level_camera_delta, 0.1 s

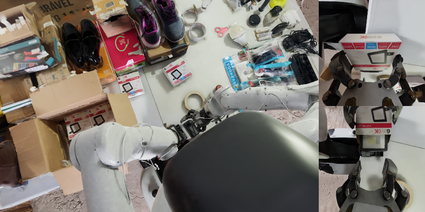R 127 1028 73, -57 73 -39, -56 0 83, 64. L 14 1048 0, 0 100 0, -56 1 83, 118. Camera 1069, 0 99 16, 100 0 0

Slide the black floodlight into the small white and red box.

R494510497496500507467 L500500500500500500495
